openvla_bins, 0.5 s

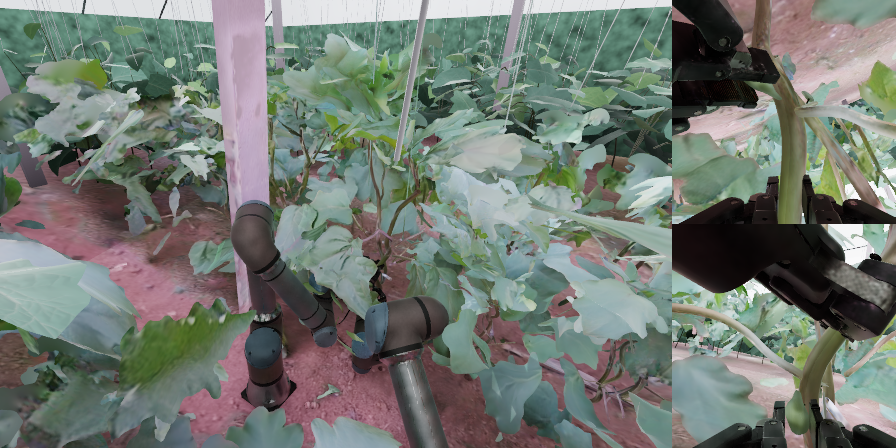R 141 249 1386, 17 -52 84, 97 -7 -24, 22. L 170 161 1360, 76 -13 64, -53 -69 49, 21. Camera 1079, 0 -89 -45

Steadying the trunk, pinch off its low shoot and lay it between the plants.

128 135 133 118 131 126 63 128 128 128 128 128 128 0
